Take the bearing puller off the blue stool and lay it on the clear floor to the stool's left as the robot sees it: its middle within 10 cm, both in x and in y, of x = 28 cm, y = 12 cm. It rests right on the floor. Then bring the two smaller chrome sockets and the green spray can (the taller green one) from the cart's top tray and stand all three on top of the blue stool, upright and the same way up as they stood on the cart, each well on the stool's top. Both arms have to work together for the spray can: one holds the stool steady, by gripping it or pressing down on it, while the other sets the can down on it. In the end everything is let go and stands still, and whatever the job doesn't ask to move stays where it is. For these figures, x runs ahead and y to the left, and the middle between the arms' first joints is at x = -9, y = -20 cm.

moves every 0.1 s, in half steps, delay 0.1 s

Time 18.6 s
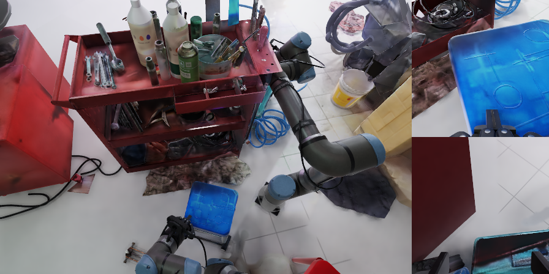C560 R567728471462589526556500583088 L484765301537568563586500449000

L502504499
L502504499
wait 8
R524484495506510501500
R581446482520536507500
R652402457538566517500
R691378428548584524500
R679384412546580525500
R622418426534556519500
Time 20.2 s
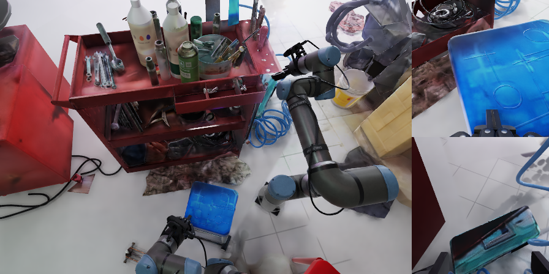C560 R594711462471575559585491553088 L484765301537568563586500449000

R557462463517526510500
R514492489505506504500
hold
hold
hold
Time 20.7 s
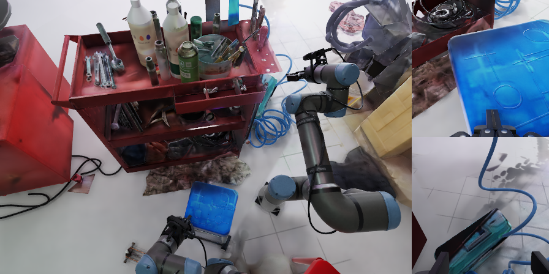C560 R605703455478566572593492536088 L484765301537568563586500449000

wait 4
R496492505
R488466514502502499500
R474430529503506498500
R460392540506510498500
R446362548510514500500
R435336546514516502500
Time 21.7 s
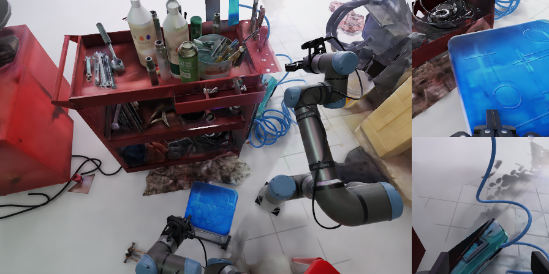C560 R600689461482564574594490531088 L484765301537568563586500449000

R424318539516518505500
R419306528518518507500
R419302515521518512500
R422304503524516515500
R430314490523516518500
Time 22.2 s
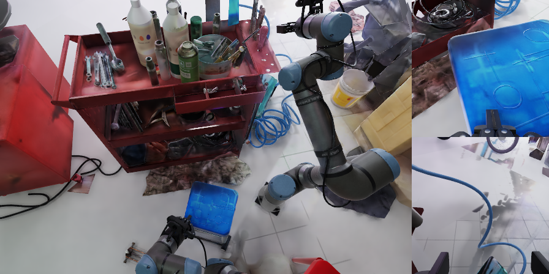C560 R583646468490552585598492516088 L484765301537568563586500449000

R441332481522514519500
R453356477518512521500
R465382476517510520500
R474412479512506516500
R485448486507504510500
